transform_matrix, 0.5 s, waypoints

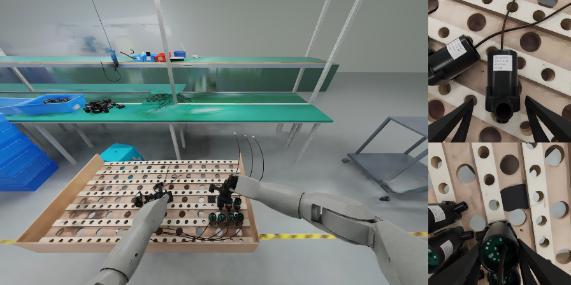R 593 13 100, 6 30 -95, 98 -18 0, 45. L 615 392 55, 45 24 -86, 40 -91 -5, 71. Base. Camera 157 59 927, 77 0 -64, 0 -100 0
right matrix: 0.172 0.983 0.056 0.593 0.937 -0.181 0.298 0.013 0.304 0.001 -0.953 0.100; gripper: 0.045
left matrix: 0.797 0.402 0.451 0.615 0.324 -0.914 0.243 0.392 0.510 -0.048 -0.859 0.055; gripper: 0.071
base: 0.000 0.000 0.000

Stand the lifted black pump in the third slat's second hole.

right matrix: 0.174 0.983 0.054 0.594 0.937 -0.182 0.298 0.013 0.303 -0.002 -0.953 0.090; gripper: 0.034
left matrix: 0.797 0.403 0.451 0.620 0.324 -0.914 0.245 0.398 0.511 -0.049 -0.858 0.045; gripper: 0.072
